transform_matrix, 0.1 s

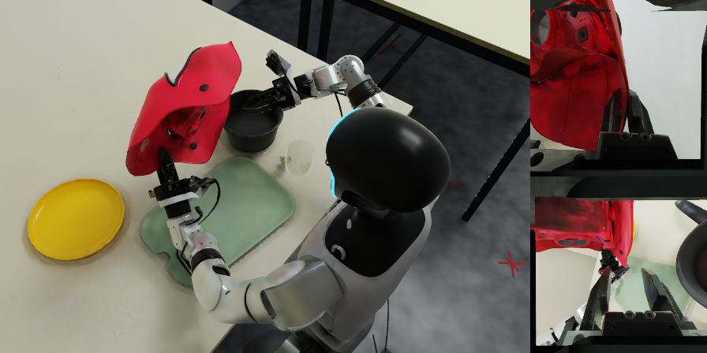R 372 -105 192, 49 83 -27, 31 -46 -83, 40. L 421 88 162, 77 -32 55, 63 30 -71, 7. Camera -139 338 893, 42 -40 -81, -69 -73 0
right matrix: 0.815 0.312 0.489 0.372 -0.321 -0.459 0.829 -0.105 0.482 -0.832 -0.274 0.192; gripper: 0.040
left matrix: -0.066 0.632 0.772 0.421 -0.896 0.303 -0.325 0.088 -0.439 -0.713 0.547 0.162; gripper: 0.007

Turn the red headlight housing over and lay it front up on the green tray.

right matrix: 0.815 0.315 0.487 0.372 -0.320 -0.456 0.830 -0.104 0.484 -0.832 -0.271 0.193
left matrix: -0.061 0.660 0.749 0.420 -0.897 0.293 -0.330 0.084 -0.437 -0.692 0.574 0.171; gripper: 0.000
